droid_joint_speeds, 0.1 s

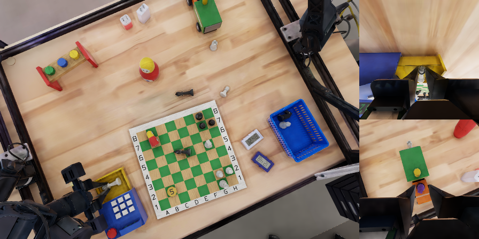R joints -59 124 103 -86 -19 -130, 274 -233 96, -39 16 -91, 37 93 0, 27. L joints -50 74 25 -21 -23 133, -133 262 24, 1 -50 -86, 100 1 0, 14. Camera -115 16 704, 10 -5 -99, -42 -91 0

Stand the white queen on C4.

[0.00, 0.00, 0.00, 0.00, 0.00, 0.00, 0.66, 0.00, -0.17, 0.14, -0.32, 0.00, 0.00, 0.98]
